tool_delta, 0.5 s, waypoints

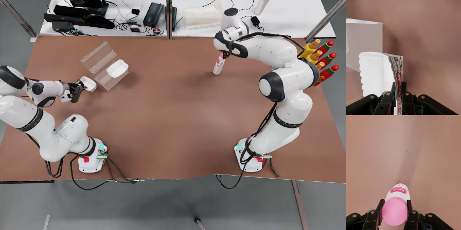R 361 993 820, 20 98 4, 20 0 -98, 39. L -638 1148 640, 27 84 47, -48 54 -69, 7. Camera 1213, 1 94 35, 100 -1 0

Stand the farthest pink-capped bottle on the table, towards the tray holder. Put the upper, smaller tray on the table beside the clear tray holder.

R499498520499501503461 L504495535507506498501
